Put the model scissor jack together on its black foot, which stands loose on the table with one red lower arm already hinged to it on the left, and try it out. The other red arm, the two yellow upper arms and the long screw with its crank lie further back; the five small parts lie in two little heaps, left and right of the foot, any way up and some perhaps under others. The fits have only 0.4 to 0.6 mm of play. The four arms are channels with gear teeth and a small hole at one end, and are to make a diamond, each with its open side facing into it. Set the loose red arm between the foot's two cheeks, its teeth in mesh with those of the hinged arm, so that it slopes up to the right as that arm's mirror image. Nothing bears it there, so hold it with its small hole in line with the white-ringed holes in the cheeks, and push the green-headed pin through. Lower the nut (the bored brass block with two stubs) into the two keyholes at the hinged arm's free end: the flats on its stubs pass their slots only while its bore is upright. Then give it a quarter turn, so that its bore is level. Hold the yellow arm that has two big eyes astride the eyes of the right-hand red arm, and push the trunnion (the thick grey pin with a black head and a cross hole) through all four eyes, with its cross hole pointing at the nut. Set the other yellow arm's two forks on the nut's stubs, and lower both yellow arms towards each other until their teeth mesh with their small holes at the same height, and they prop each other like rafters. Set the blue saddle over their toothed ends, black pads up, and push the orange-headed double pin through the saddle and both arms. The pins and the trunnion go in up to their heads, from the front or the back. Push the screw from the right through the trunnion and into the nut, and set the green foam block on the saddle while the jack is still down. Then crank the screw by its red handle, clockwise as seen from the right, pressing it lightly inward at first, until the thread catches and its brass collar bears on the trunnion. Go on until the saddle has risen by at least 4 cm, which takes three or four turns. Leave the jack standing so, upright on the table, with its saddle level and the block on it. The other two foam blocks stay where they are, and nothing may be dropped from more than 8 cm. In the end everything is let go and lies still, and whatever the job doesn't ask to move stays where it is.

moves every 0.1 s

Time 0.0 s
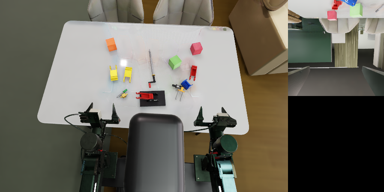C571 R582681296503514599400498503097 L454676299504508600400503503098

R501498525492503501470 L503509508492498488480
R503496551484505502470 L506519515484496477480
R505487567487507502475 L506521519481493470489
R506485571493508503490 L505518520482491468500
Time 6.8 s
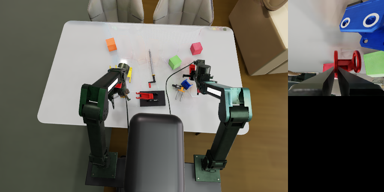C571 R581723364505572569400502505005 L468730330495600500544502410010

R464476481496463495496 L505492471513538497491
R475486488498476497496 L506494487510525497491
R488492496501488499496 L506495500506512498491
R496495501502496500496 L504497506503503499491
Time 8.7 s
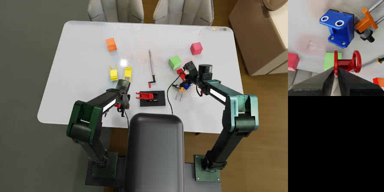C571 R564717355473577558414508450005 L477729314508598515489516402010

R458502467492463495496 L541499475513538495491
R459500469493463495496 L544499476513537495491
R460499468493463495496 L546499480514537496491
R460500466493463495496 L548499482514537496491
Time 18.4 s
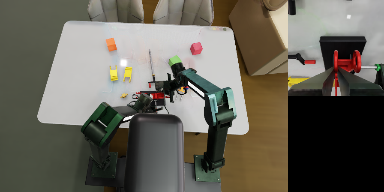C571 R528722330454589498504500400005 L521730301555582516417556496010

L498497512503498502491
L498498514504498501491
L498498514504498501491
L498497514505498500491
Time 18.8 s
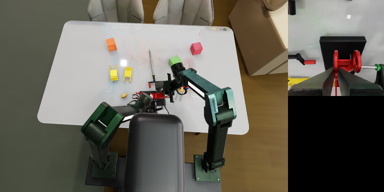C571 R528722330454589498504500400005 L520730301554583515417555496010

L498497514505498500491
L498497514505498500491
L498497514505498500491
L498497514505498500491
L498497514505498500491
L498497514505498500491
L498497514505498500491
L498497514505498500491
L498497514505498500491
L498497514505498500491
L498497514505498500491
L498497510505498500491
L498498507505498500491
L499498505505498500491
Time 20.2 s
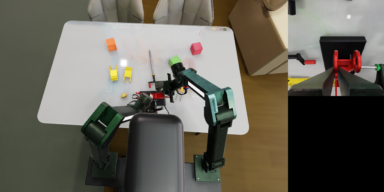C571 R528722330454589498504500400005 L521730301554582516417556496010

L498498501504498501491
L498498498503498501491
L500498495
L501499495
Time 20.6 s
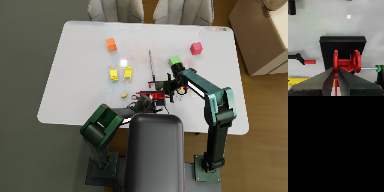C571 R528722330454589498504500400005 L520730301554582519417555497010

L500499498
hold
hold
hold
L499499502
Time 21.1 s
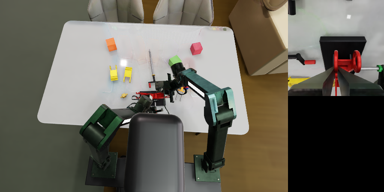C571 R528722330454589498504500400005 L520730300554582519417555497010

L499499504499500501491
L500499506
L499500505498501502491
L498503502498501502491
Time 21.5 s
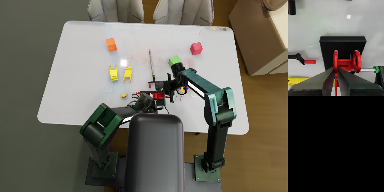C571 R528722330454589498504500400005 L520729303553582520416555497010

L498503501
L498501502
L497499503
L498498503
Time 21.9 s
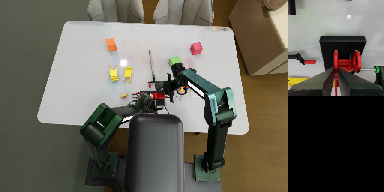C571 R528722330454589498504500400005 L520729302552583517416554496010

L498498504
L500499504
L501500505
L501502505
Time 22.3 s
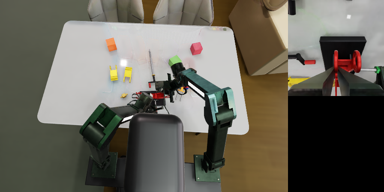C571 R528722330454589498504500400005 L520729302552584517416554496010

L501504505
L501505506
L500505506
L497502507
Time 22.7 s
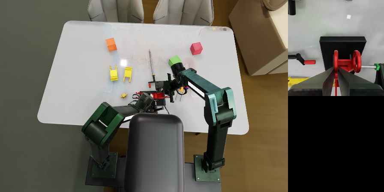C571 R528722330454589498504500400005 L521730302553584516416554496010

L496499507
L496498507
L495496507
L496496509
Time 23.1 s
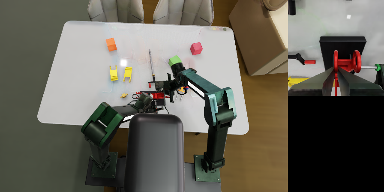C571 R528722330454589498504500400005 L521730301554583515416555496010

L497497511502499501491
L497498513503498502491
L497499514504498501491
L497499515505498501491
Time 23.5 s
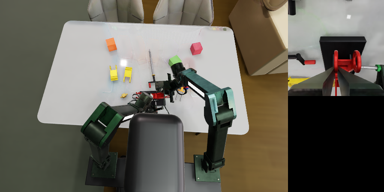C571 R528722330454589498504500400005 L521730301553584513416554495010

L497499515505498501491
L497499515505498501491
L497499515505498501491
L497499515505498501491
L497499515505498501491
L497499515505498501491
L497499515505498501491
L497499515505498501491
L497499515505498501491
L497499515505498501491
L497499515505498501491
L497499515505498501491
L498499512505498501491
L498499509505498501491
L498499506505498501491
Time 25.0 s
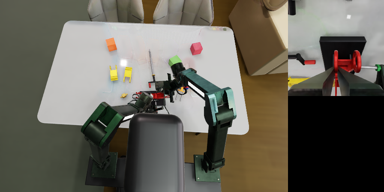C571 R528722330454589498504500400005 L521730301553584514416554496010

L498499503505498501491
L498499505504498501491
L499499506
L498497505
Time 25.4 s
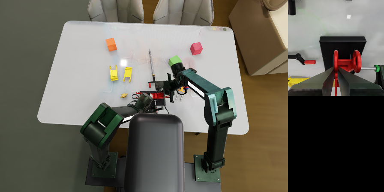C571 R528722330454589498504500400005 L520730302552583517416554496010

L497495504
L498494505
L499494505
L501498503
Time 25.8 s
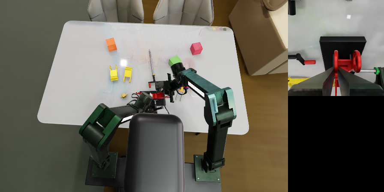C571 R528722330454589498504500400005 L520728303553583517416554496010

L503501503
L503505503
L503507503
L501507504
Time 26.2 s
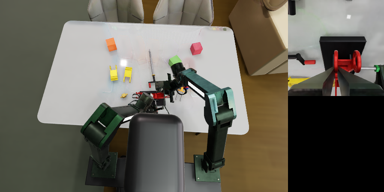C571 R528722330454589498504500400005 L521730302552584517415553496010

L499508505
L496504505
L493501506
L493497507
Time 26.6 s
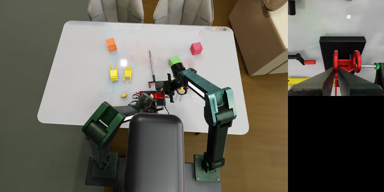C571 R528722330454589498504500400005 L521731302554583516416555497010

L493495508
L495495510502498502491
L498496511502498502491
L498498513503498501491
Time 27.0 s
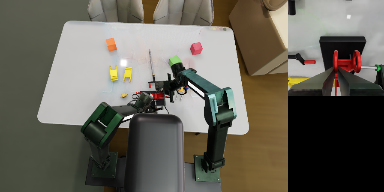C571 R528722330454589498504500400005 L520730301553584514416554495010

L498499515504498501491
L498498515505499501491
L498498514505499501491
L498498514505499500491
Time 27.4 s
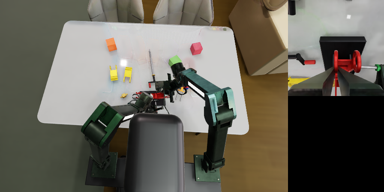C571 R528722330454589498504500400005 L520730301553584513416554495010

L498498514505499500491
L498498515505499500491
L498498515505499500491
L498498514505499500491
L498498514505499500491
L498498515506499500491
L498498515506499500491
L498498515505499500491
L498498515506499500491
L498498514506499500491
L498498511506499500491
L498498508505498500491
L498498505505498501491
L498499502504498501491
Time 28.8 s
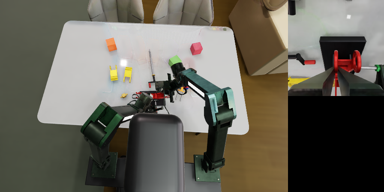C571 R528722330454589498504500400005 L520730302553583516416554496010

L499499498503499501491
L500499494
L501499495
L501500498
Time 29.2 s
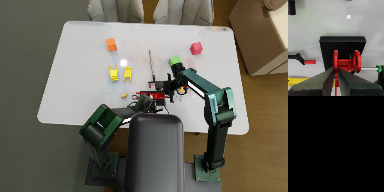C571 R528722330454589498504500400005 L520729300552583518416554497010

hold
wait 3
L499500501
R499500500 L499500503499500500491
L499500505
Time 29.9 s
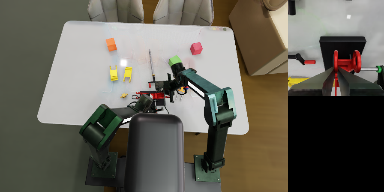C571 R528722330454589498504500400005 L520729301553583518416554496010

L499501506498501500491
L499502503498502500491
L499502503
L498500504
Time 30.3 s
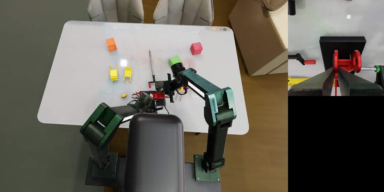C571 R528722330454589498503500400005 L520729302552584516416554496010

L497497505
L497496506
L498495507
L500497508
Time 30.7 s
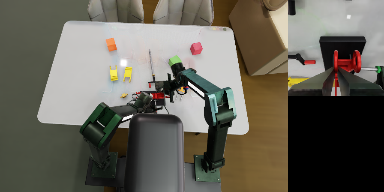C571 R528722330454589498503499400005 L520729301553583513416554496010

L502500508
L502502509
L502503509
L500504509
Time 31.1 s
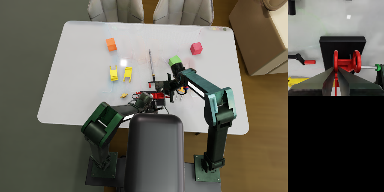C571 R528722330454589498503499400005 L521730301553584513416554495010

L498505509503500500491
L497503509503499500491
L495500510503499500491
L494497510503499500491
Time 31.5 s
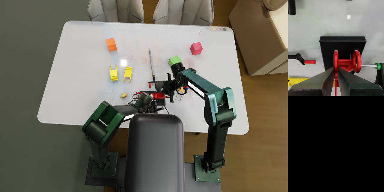C571 R528722330454589498503500400005 L521730301554583512416554496010

L494495510503499500491
L495496512503498501491
L497496514504498502491
L497498515504498502491
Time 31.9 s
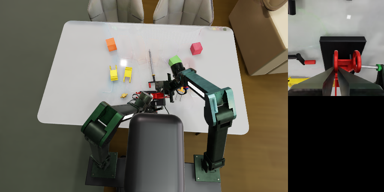C571 R528722330454589498503500400005 L520730301554583511416555495010

L497499517505498501491
L498499517505498501491
L498499517506498501491
L498499517506498500491
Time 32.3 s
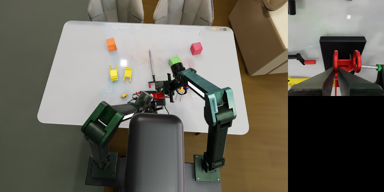C571 R528722331454589498503500400005 L520730301553584510416554495010

L498499517506498500491
L498499517506498500491
L498498517506498500491
L498498517506498500491
L498499517506498500491
L498499517506498500491
L498499517506498500491
L498499517506498500491
L498498517506498500491
L498498517506498500491
L498499514506498500491
L498499511506498500491
L498499508506498500491
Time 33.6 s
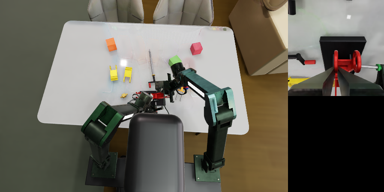C571 R528722331454589498503500400005 L520730301554583512416555496010

L498499505505498501491
L498498506504498501491
L499498507
L498497506
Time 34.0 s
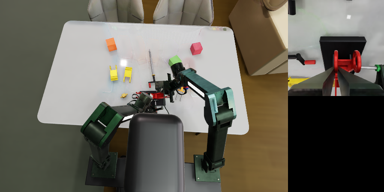C571 R528722331454589498503500400005 L520730301553583514416554496010

L498496506
L498495507
L498495507
L499497507
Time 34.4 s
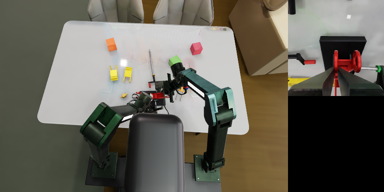C571 R528722331454589498504500400005 L520729301554583514416555496010

L501499508
L501501508
L501503508
L499504508
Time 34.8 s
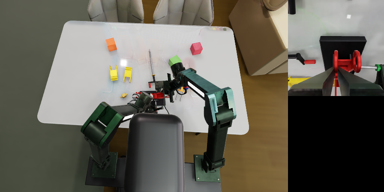C571 R528722331454589498504500400005 L521730301554583514416555495010

L498504508
L497502508
L496501508
L496499509
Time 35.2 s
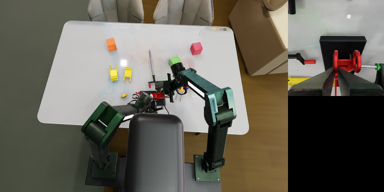C571 R528722331453588498504500400005 L520730301554583514416555496010

L496497509
L497496510
L497496512
L497497514503499501491
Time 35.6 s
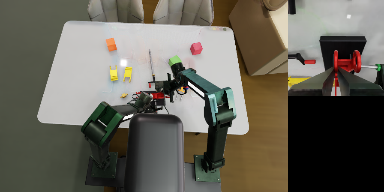C571 R528722331453588498504500400005 L520730301554583512416555495010

L498499515504499501491
L498499516504499501491
L498499516505499500491
L498499516506499500491
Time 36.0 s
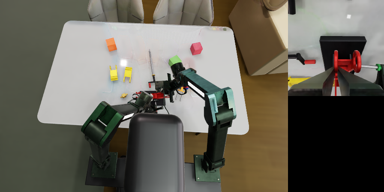C571 R528722331454589498503500400005 L520730301553584511416554495010

L498498516506499500491
L498498516506499500491
L498499516506499500491
L498499516506499500491
L498498516506499500491
L498498516506499500491
L498499516506499500491
L498498516506499500491
L498499516506499500491
L498499516506499500491
L498498509506499500491
L499497503506499500491
L499498503505499500491
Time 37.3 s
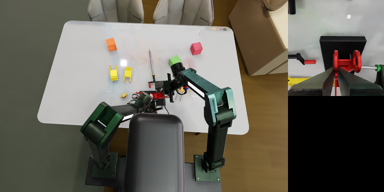C571 R528722331454589498504500400005 L520730301553584514416554496010

L500497497
L500498493501499499491
L501497491
L501498494
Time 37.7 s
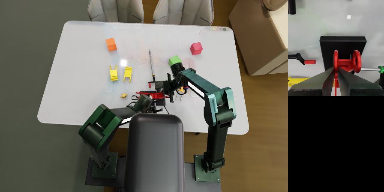C571 R528722331454589498504500400005 L520729299553583516416555496010

L501492496501500492491
L501487495501500485491
L502489497501500487491
L504493500501501493491
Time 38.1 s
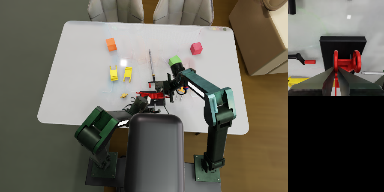C571 R528722331454589498504500400005 L520726297563576517423564496010

L503496501
L502498500
L501498500
L501498500
hold
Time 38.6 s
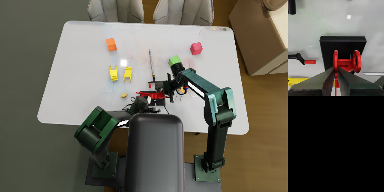C571 R528722331454589498504500400005 L520726297564575517424565497010

hold
hold
hold
L499504503499500510491
L497508506499501520491
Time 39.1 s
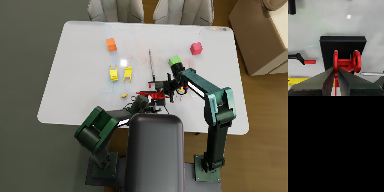C571 R528722331454589498504500400005 L521725299560578517421561497010

L494513508499501526491
L490518504498501529491
L491514500498501520491
L492508498499500510491
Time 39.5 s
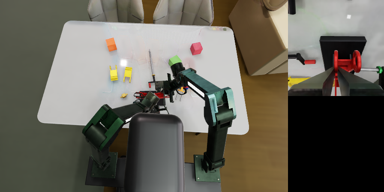C571 R528722331454589498504500400005 L520728301538591515408539499010

L494505497499500504491
L496504499
L497504499
L497504499
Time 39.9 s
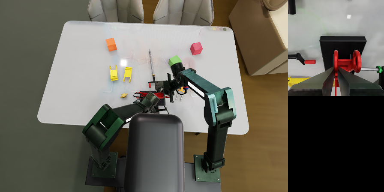C571 R528722331454589498504500400005 L519729301537592515407537499010

L498503499
hold
hold
hold
R501500500500501500496 L500500503
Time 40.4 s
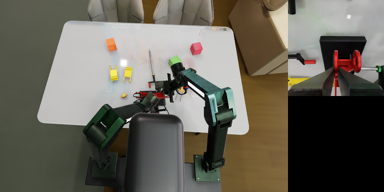C571 R528722331454589498504500400005 L519730301536592514407537499010

R501500500500503500496 L500500507
L500500508
L499500507
L499499504
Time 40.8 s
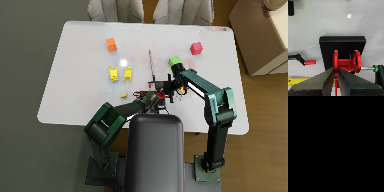C571 R528722330453588499502499400005 L519730303535592514407536499010

L499497502
L499497502
L500496502
L501497503
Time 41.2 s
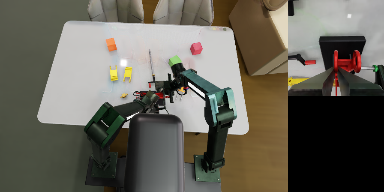C571 R528722330453588499501499400005 L519730303535593514407536499010

L502498503
L502500503
L501502502
L501502502
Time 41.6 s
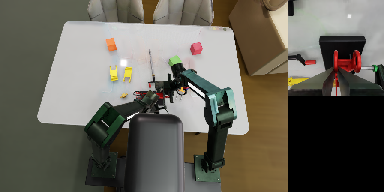C571 R528722330453588499501499400005 L519730303536592514407536499010

L500503502
L499502502
L498502502
L498500502
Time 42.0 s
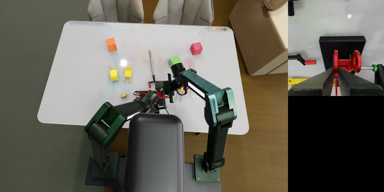C571 R528722330453588499501499400005 L519730303536592514407536499010

L498499502
L498499504
L499498505
L499499506
L500501505
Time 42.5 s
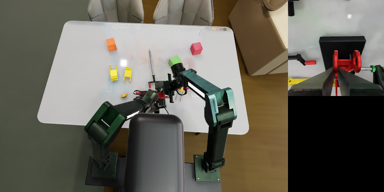C571 R528722330454589499501499400005 L519729305536592514407536499010

L499501503
L499501503
L499501503
L499501503
L499501503
L499501503
